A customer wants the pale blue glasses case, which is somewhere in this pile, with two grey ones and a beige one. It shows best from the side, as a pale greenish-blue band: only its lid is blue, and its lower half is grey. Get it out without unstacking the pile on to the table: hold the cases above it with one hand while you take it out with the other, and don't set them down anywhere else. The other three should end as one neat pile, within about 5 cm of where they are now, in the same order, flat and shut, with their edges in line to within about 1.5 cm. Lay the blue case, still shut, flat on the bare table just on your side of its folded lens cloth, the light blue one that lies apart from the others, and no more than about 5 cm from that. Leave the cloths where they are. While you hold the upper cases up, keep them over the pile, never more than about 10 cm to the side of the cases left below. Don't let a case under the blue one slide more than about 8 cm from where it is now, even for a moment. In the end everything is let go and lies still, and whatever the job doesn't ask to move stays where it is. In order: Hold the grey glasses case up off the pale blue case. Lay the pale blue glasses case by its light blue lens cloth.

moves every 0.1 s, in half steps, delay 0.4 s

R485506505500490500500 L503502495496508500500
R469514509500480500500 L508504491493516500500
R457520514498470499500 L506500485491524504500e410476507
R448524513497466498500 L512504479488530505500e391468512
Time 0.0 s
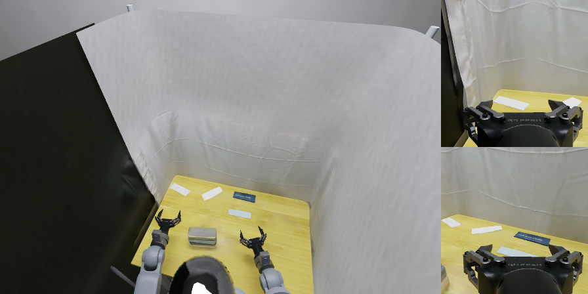C545 R541785376480528594598499521102e577759218 L430781400508525596600498492102e420776238

R450524514495464497500 L512506477486534508500
R450524510493462496500 L513508478485534505500
R454520507492462493500 L508508479487534506500
R456520504492464493500 L508510479489534507500e403446531
R458516501492464493500 L508512479489534507500e402438535
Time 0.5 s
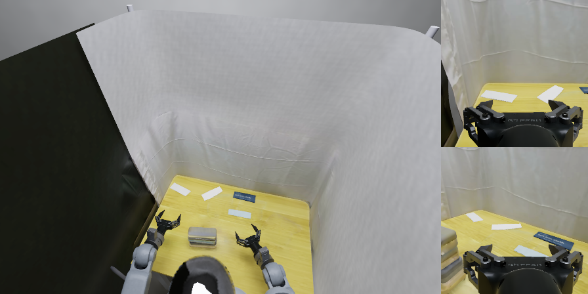C545 R531789378459530586590500543102e585760226 L433782397527534590596497473102e404771240

R460516497491464492500 L512514477489536510500
R464512495492466490500 L512514477490536508500
R465510493493466489500 L510512478493534508500
R466510487491464488500 L510514478493534508500e442442547
R469508486492466486500 L512514477493536508500e446442552
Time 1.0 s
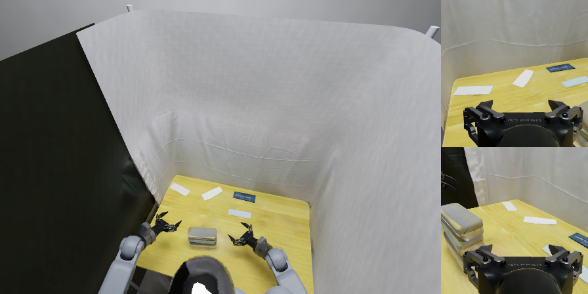C545 R518794378435538566571500570102e598760244 L437784391551545573583498444102e381759247

R471506485493468484500 L507514476495536509500
R472504481493466484500 L509516477495536509500
R476502479494466483500 L509514477496536507500
R478502478495468481500 L509512477497536505500
R478498478497470482500 L508514479497536505500
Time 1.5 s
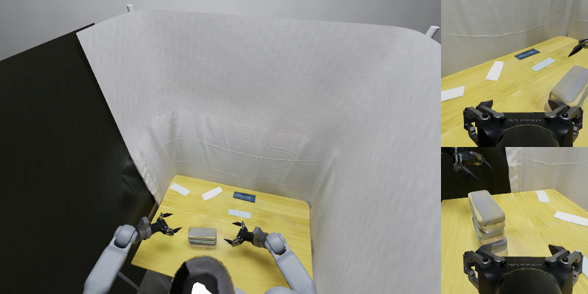C545 R509797374423550539546501589102e606758263 L442786384569553550559499420102e367746259

R481496477497474482500e509476568 L509512480500536504500
R489498484498482487500e508478549 L511510481501532503500
R494498490500488493500 L508512482499528502500
R497500494499492495500 L505508487499522502500
L505508491499518502500e497482533
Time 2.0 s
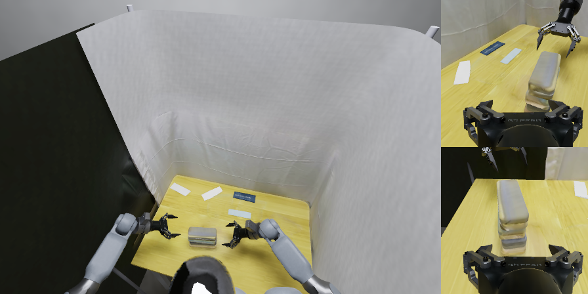C545 R503798367424564514519501598102e609754280 L446789377578558523529499404102e365742272

L506506490500518500500e494476534
L503508488500518500500
L501506491499512502500
L503504495500510500500
L504504493500512500500e495478525
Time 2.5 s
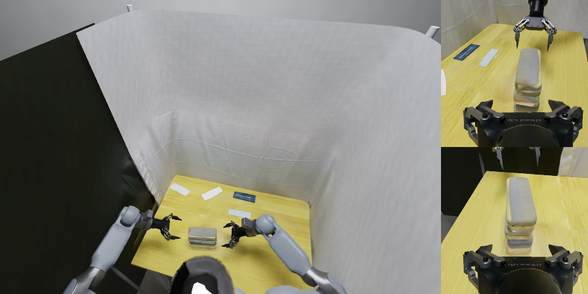C545 R501798365427568507511500599102e610752287 L449790373581559505506499400102e367741282

Re508490502 L502504497500508500500e492478518
Re508490502 L495504501
L496502500
hold
hold
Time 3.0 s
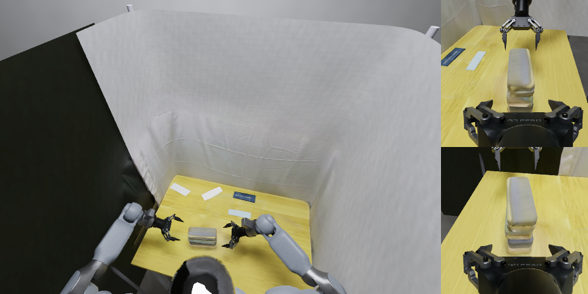C545 R501798365427568507511501599102e610752287 L451791371581558495494499400102e367739287

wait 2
R488504500 L527506497500498500495
R476508502 L554510495500498500495
R469510501 L574512488498502499490
R469510501499500497500 L576510489500502500492e512506519
R480506502 L551506493500502500495e502494515
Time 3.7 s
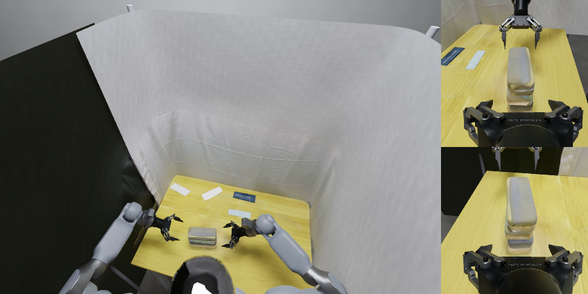C545 R501798365427568507511501599102e611751288 L451792371581559496495500400102e366738288

R476506502 L536502494500502500495
R470510503 L533504499
R468510500499500497500e487504522 L531502495500500500460
R473508503e491500523 L516500496500502500460
R480506502 L505500499500500500460
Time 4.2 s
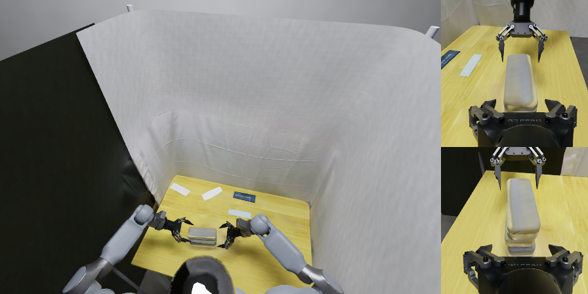C545 R495800365428569507511501599102e607753291 L465795369581559495495499400091e369740290

R481506500 L504498500500500500460e494488506
R488504500 L504494500500500500460e492484505
R496500500 L503490499502502501460
R497502501 L503476499
R495502501 L502462501
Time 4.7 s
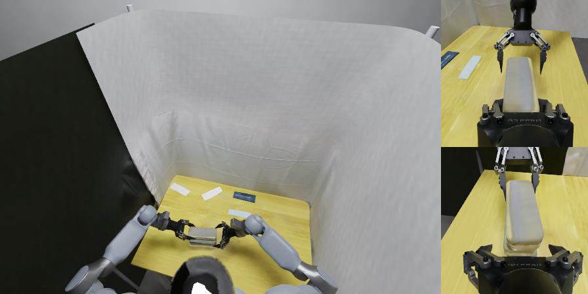C545 R489802366429570507511500599102e604755294 L469795369581559495495499400061e369740291

R486502501e496496514 L502442501
R480504502e494496518 L502432501
R480504502 L504430500
R478504501 L503436499
R480504502500500500482 L503450499e487474506
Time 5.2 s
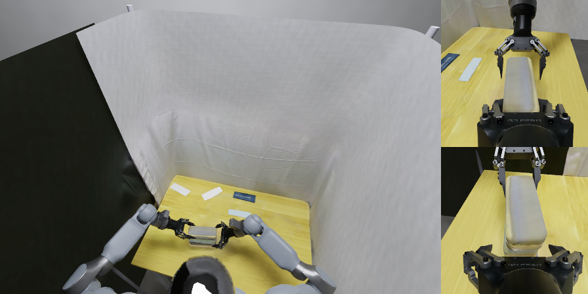C545 R487803366429570507511500599102e603756295 L469790369581559495495498400061e368737292

R486504501498500499482 L502464501e490474506
R490502501498500499460 L503484499
R492500502500500500460 L503492499
R494500499500500500460 L503496499
R496500500500500500460e506490510
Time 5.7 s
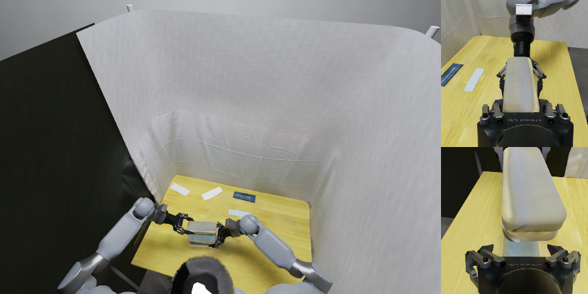C545 R483804366429570507511501599093e601756298 L469776369581559495495499400061e365732293

R505488499500500500460e515482509
R518478497501498498460 Le494484503
R517476499 Le492482502
R514480499
R514484499
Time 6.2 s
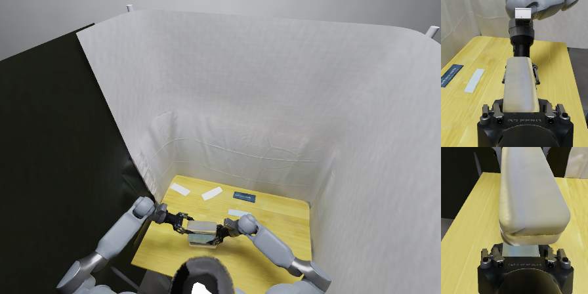C545 R482803366429570507511501599063e601756300 L469775369581559495495499400061e365731294

R513486501
R510486499
R510486499e519478504
R511486497e520474505
R512490500
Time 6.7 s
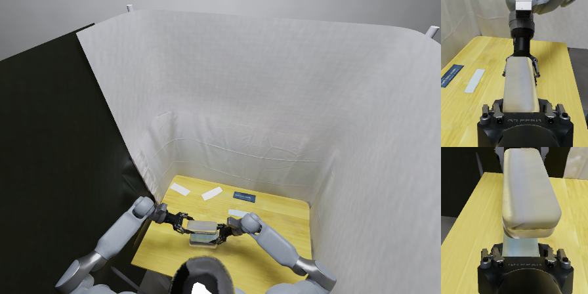C545 R486800366430571507510501599063e605752300 L469775369581559495495499400061e364729294

R505494499 Le495488501
Le495488501
hold
R498496499
hold
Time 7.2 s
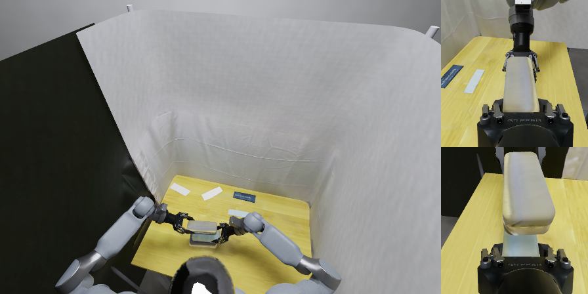C545 R488797366430571507511501599063e608748300 L470775369581559495494499400061e364729294

hold
hold
hold
hold
R513504517500502500490e500500500
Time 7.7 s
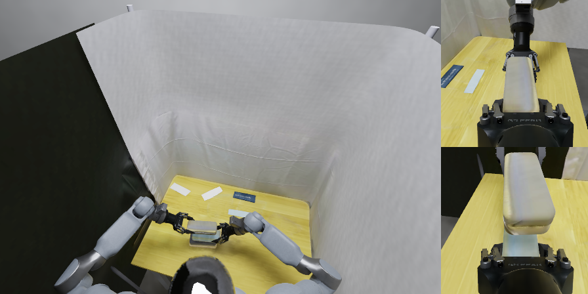C545 R488797366429570507510500599063e608748300 L470775369581559495494499400061e363727294

R550510560500506500490e502494504
R600518610500510500490e507488509
R643518640501514498490e509482512
R662516635499516497490e509482512
R648510606499516497490e507484511
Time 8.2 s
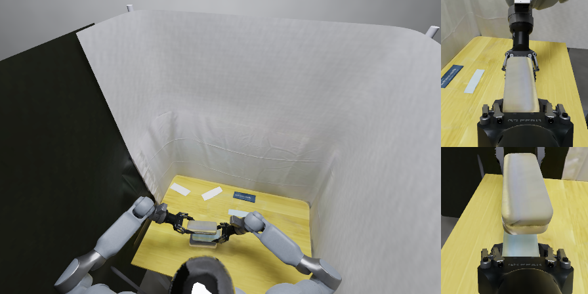C545 R490797368429570507510501599063e608748300 L470775369581559495494499400061e363727295

R602506567498512499490e506490506
R544504528e502496504
R510502506
hold
hold
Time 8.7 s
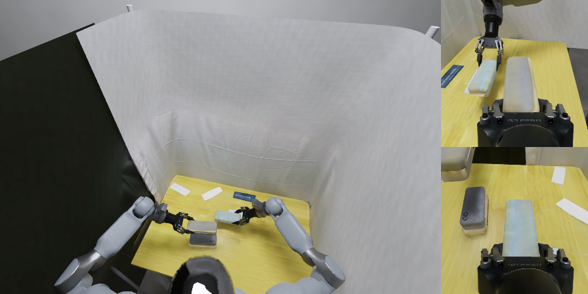C545 R522799395430570513519501598063e610744302 L470775369581559495494499400061e363727295

hold
R515522498 L498530499
R529544494 L498560499
R532546493 L497562498
R532546493 L498560499
R535550493 L498566503
R543562490 L498580499
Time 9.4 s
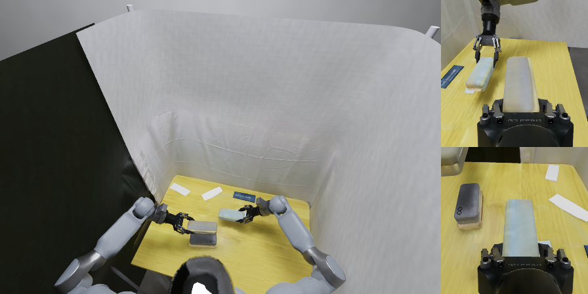C545 R526801397430570514520500598063e610744302 L470778369581559495494500400061e364728294

R536562491 L497576501
R530560492 L497574501
R515542495 L498552499
R505528496 L498530499
R498514499 L498512503
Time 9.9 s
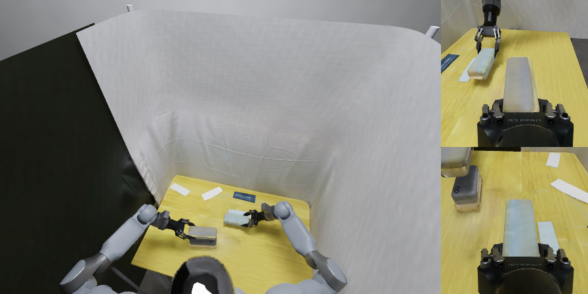C545 R535813395430570514520500598063e611745299 L469794369581559495494500400061e366733294

R498512499 L500510500
R498508499500500500539 L500506500500500500540
R498506499500500500539 L501506498500500500540
R488494500501500503535 L488492500500500500537
R480480502500500507517 L477478500497500501518
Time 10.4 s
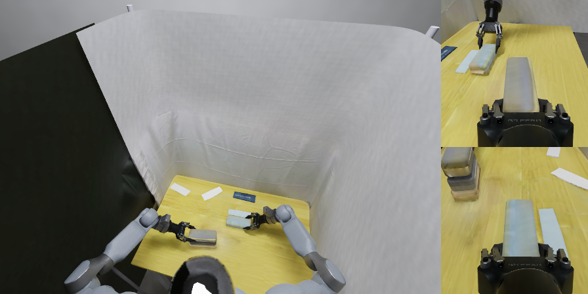C545 R538820395430570514520501598063e610747299 L469803369581559495494500400061e368736294

R459464506502500515500 L454460503500500500505
R446456510506500522500 L440448507
R441456509505500524500 L432448504
R444458509503500523500 L436448506
R469476505502500513500 L461472503
